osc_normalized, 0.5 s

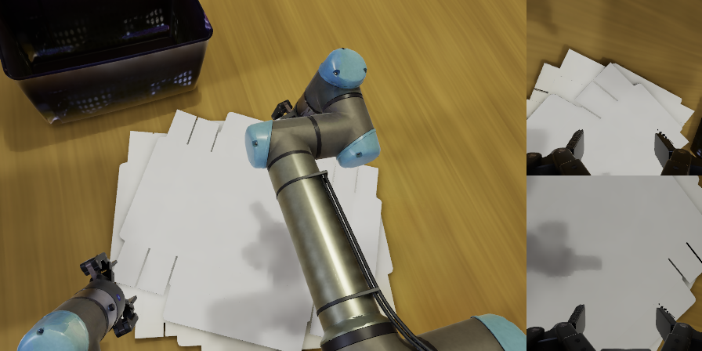R 620 -239 284, 8 12 -99, 85 51 14, 76. L 321 117 275, 46 -10 -88, 82 44 38, 75. Camera 136 -5 1114, 43 -18 -88, -8 -98 16

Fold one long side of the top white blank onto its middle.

[0.134, 0.035, -0.080, 0.058, 0.053, -0.139, -0.61, -0.028, -0.094, -0.086, 0.063, -0.013, -0.143, -0.56]
